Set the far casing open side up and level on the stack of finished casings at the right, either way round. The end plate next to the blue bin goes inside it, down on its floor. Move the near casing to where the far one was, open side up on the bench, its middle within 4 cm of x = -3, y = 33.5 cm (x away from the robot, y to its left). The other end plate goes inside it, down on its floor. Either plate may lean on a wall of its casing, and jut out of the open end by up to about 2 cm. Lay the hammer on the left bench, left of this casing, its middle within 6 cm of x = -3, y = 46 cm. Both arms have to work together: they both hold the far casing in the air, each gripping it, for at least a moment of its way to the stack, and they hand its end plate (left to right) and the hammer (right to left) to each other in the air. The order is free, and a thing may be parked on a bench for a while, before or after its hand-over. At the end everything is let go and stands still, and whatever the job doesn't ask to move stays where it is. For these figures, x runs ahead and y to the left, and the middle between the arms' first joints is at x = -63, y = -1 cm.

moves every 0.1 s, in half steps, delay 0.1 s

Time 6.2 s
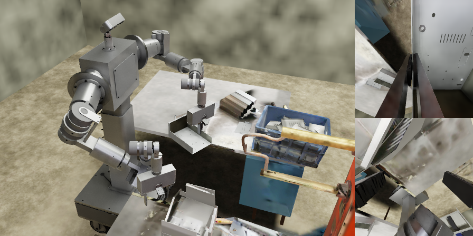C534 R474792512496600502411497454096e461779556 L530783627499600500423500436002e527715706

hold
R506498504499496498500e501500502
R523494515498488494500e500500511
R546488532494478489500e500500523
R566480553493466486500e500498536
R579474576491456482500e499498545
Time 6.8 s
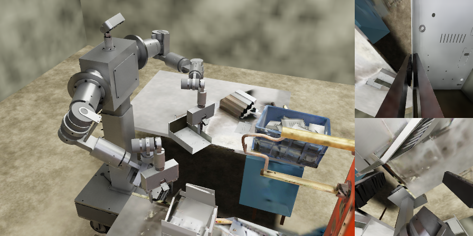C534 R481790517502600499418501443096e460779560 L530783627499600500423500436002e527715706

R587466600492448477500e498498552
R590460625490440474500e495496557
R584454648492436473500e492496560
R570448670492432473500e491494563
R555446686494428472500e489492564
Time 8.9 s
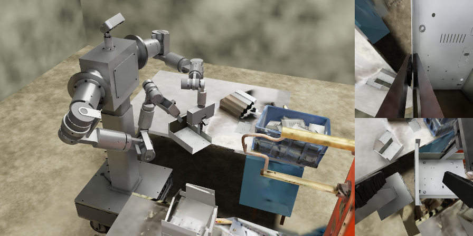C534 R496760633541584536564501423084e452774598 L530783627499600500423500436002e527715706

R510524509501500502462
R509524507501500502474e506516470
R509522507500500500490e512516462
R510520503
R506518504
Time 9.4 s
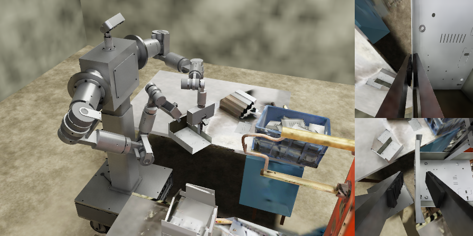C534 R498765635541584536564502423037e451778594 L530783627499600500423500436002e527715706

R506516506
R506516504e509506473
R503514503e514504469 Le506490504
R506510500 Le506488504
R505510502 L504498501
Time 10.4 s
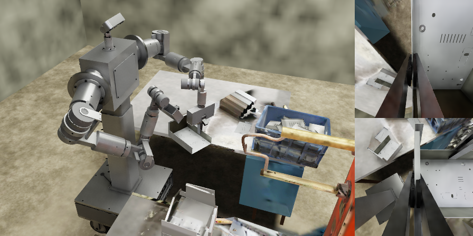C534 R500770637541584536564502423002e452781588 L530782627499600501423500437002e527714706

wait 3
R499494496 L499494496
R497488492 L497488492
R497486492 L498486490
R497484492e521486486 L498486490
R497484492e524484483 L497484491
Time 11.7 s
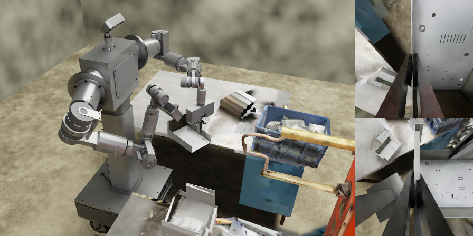C534 R499766634541584536564502423002e456778585 L529778625499600501423500436002e523711703

L500498500500498500533
L500498500500498500533
L502500499500500500514
hold
hold
hold
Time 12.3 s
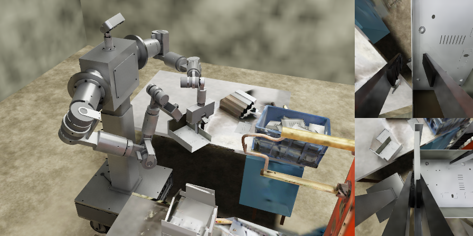C534 R499766634541584536564502423002e456778585 L529778624499600500423500436035e522711703

L500488500
L500478500
L500474500
L500474500
L500474500498500501487
L500474500498500501487
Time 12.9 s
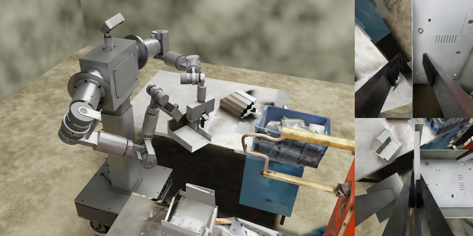C534 R499766634541584536564502423002e456778585 L529772624499600500423499436027e521707703

L502474499500500500495
L501472497
L500484500
Le503488503
hold
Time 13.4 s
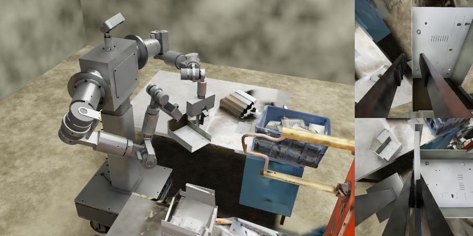C534 R499766634541584536564502423002e456778585 L529767624499600500423499436023e520704702

hold
hold
hold
hold
hold
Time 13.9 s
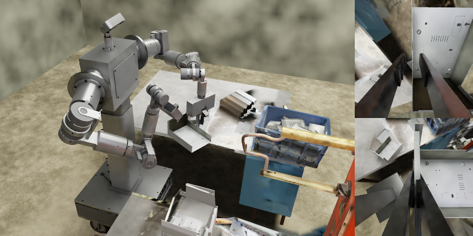C534 R499766634541584536564502423002e456778585 L529767624499600500423499436023e522704704

L514508503e510506505
L549534518499494503500e537528521
L595568540496486508500e574556545
L635602568495482510500e597584573
L662634601495478510500e606608600
L675658636497474510500e603624626
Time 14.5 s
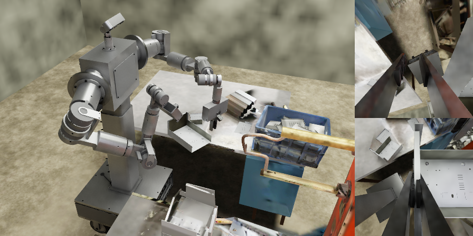C534 R499766634541584536564502423002e456778585 L558788638494600496432493427023e539721720

L678672674500472506500e588630649
L668674705503470501500e571630666
L648664727505470496500e549618676
L623642732506474494500e528598671
L594610713508478493500e510574650
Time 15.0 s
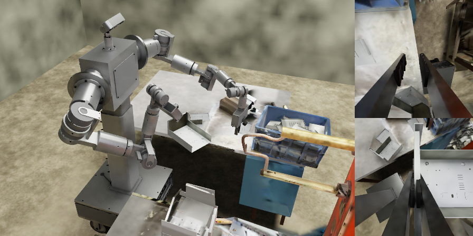C534 R499766634541584536564502423002e456778585 L597827686496600496451494413023e556748754

L566576670508482493500e501548613
L536544604505490496500e497526567
L512516540e499510526
L502502506
hold
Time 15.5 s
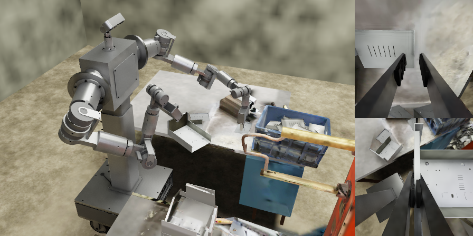C534 R499766634541584536564502423002e457778585 L609841716500600500460500408023e557759776

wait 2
R507496491500502500499e504498499
R530488470501510497499e506494494
R557478439502522493499e512492485
R578472406503532490499e516490479
R590466374503540490499e518488474
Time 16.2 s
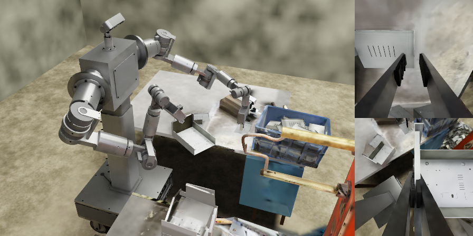C534 R508762624548582531555500416002e458776583 L609841716500600500460500408023e557759776

R592464343503546490499e523484470
R584464316502552493499e524482466
R566470295501556496499e524480461
R545478284501556497499e524480460
R521488284503554501499e522480460
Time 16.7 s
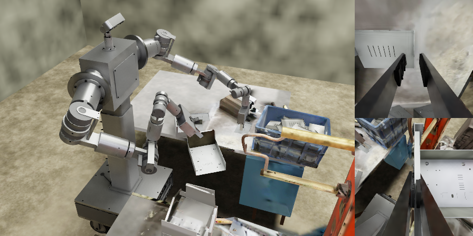C534 R529754576562578505510499401002e464772575 L609841716500600500460500408023e557759776

R497498293502552506499e520480461
R476506311503548508499e518482462
R465512338503540508499e513484465
R462516373503532508499e511488472
R467514410505524507499e508490480
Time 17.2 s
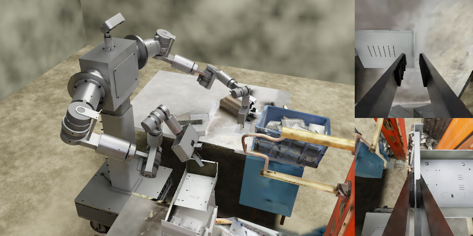C534 R525755526554582480467499406002e469767565 L609841716500600500460500408023e557759776

R477508449504514505499e506492487
R491502482e502498495
hold
hold
hold
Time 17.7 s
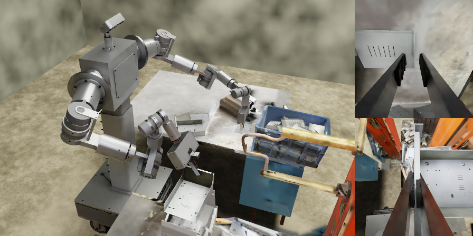C534 R522756517550584477459500409002e469766563 L609841716500600500460500408023e556759776

hold
R500512500 L500510500
R499524498 L502520499
R500530500 L502524499
R500528500 L502522499
R498528501e480530492 L502516499
R498528501e479532490 L501512497500502500500
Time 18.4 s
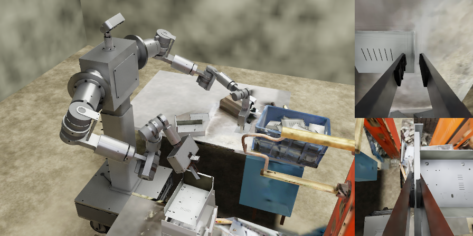C534 R522762517550583478459500409002e466771564 L610845716500600500460500408023e556760774

R499530498 L501512497
R500530500499500498499 L500512500
R498530501 L500512500
R498520501 L500508500
R500518500 L500508500
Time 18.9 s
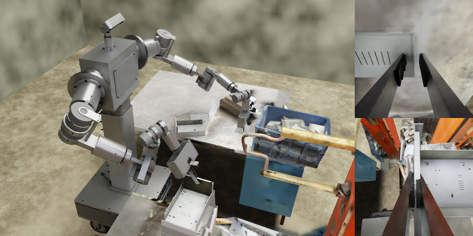C534 R522769517551583477459500409002e461777564 L610848715500600500459500409023e555761773

R500524500e481522490 L502510499
R498520501e483522487 L500510500
R499516498 L500504500
R500514500
R498510501500500500533 L500500500500502500478
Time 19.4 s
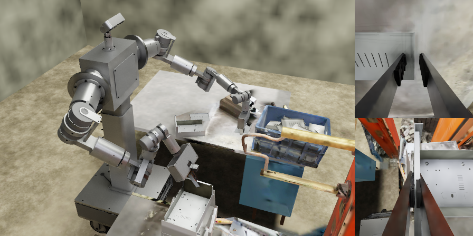C534 R522774517551583477459500409002e458781563 L611850715500600500459500409023e555761772

R500504500500500500533 L500500500500500500478
R500500500500500500514
hold
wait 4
R500492500
R500486500
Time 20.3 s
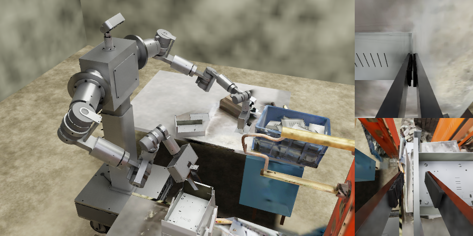C534 R522774517551583477459500409034e458782563 L611850715500600500459500409002e555761772

R500484500
R500486500e506494483
R501480497e511492477 L500490500
R501474497 L500478500
R500480500 L500482500
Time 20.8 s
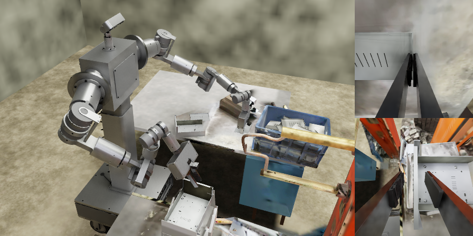C534 R522769517551583477459500409034e461779560 L610848715500600500459500409002e555761772

R500480500500500500487 L500482500
R499474498500500500487 L500476500
R501480497500500500495 L502480499
R502492499 L502492499
Re498504488
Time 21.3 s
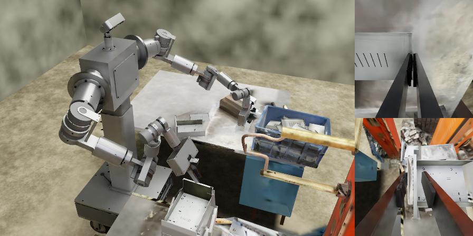C534 R522765517551583477459500409023e464775558 L610844715500600500459500409002e556759773

Re498504488
hold
hold
hold
L488490479498508501499e500498494
L456462420495528504499e501490468
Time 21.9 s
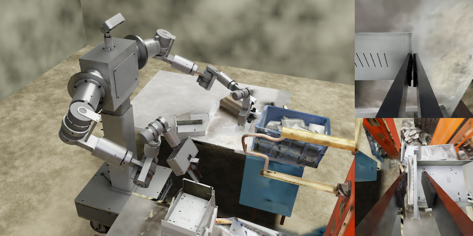C534 R522765517551583477459500409023e464775557 L610843714500600500458500409002e556758772

L410426352489554506499e499476432
L365388304485578505499e496462408
L322356290485596505499e489448387
L288334303486610503499e480434373
L266326336489618498499e469426373
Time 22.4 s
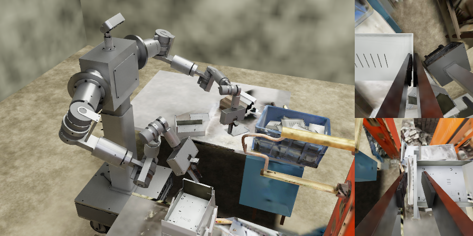C534 R522765517551583477459500409023e464775557 L575816671491599493411489456002e554749751

L261332382490622491499e460422378
L274350429495618487499e451420390
L303374467500606483499e447424402
L342404493502590482499e449436423
L385432506502570487499e459452445
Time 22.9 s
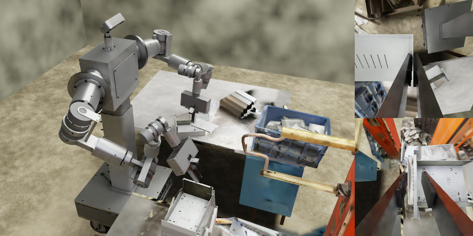C534 R522765517551583477459500409023e464775557 L518777649495600498418497558002e543730723

L434462507501540491499e474470469
L475486503501514497499e489488487
L496498499
hold
hold
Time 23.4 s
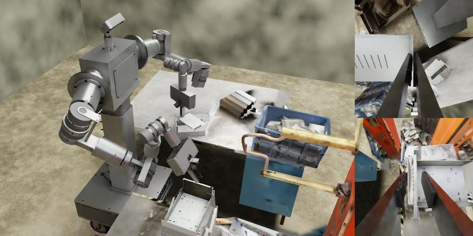C534 R522765517551583477459500409023e464775559 L506770650500600500435500576002e538724716

hold
R516500545501486502500e500498517
R551500663502448506500e504490558
R565494796501406508500e504478605
R534494700499438504500e501484572
R502490727500432506500e496478582
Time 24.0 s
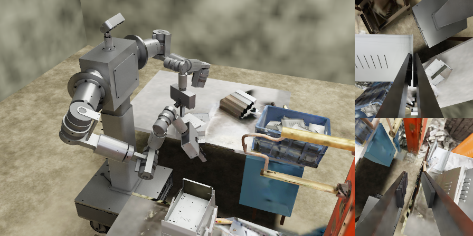C534 R531764554552585500500500400023e464773571 L505770650500600500435500576002e538724716

R468482833500396511500e489466617
R470486709498434505500e491476576
R456488654497450503500e489482557
R450490648497450503500e488482553
R473492572498476501500e493490528
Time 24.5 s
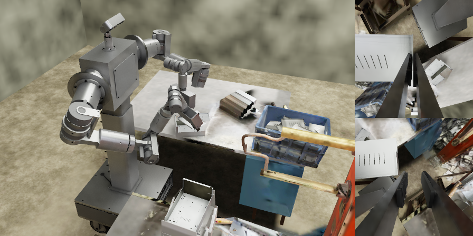C534 R523761612537588528560500420022e462767589 L505770650500600500435500576002e538724716

R494498513
hold
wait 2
R505506502
R508514505
R509516507
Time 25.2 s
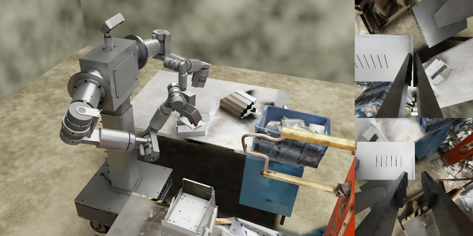C534 R522762618536588530564500424022e461767592 L505770650500600500435500576002e538724716

R506514506
R506512506e503510480
R503506503e508506476
R504506499
R506508504
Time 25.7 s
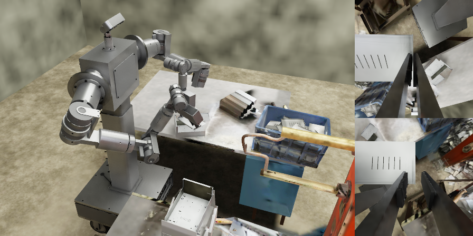C534 R523765619535589530565500424022e461769590 L505770650500600500435500576002e538724716

R506510504 Le505488502
R505508502 Le506486504
R503508503e505506483
R503508503e506506481
R504504499
